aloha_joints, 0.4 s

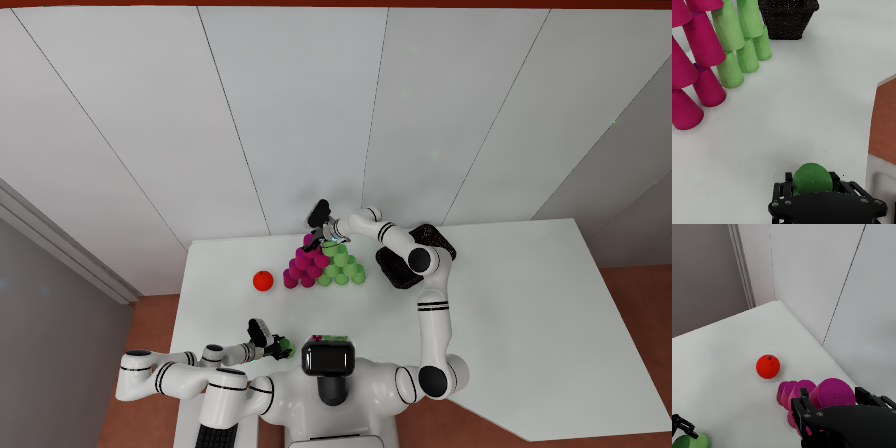R joints 107 75 0 51 154 -42 146, 498 57 326, 30 52 -80, 87 -50 0, 61. L joints -20 -61 -13 -108 10 7 124, 224 176 74, 30 -52 -80, -87 -50 0, 46. Camera -153 -14 1431, 54 -2 -84, -6 -100 -2
[-0.344, -1.064, -0.220, -1.893, 0.169, 0.117, 2.160, 0.74, 1.859, 1.313, -0.005, 0.897, 2.695, -0.734, 2.550, 0.99]

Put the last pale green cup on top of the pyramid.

[-0.344, -1.040, -0.228, -1.915, 0.165, 0.109, 2.157, 0.58, 1.862, 1.304, -0.002, 0.900, 2.696, -0.744, 2.550, 1.00]
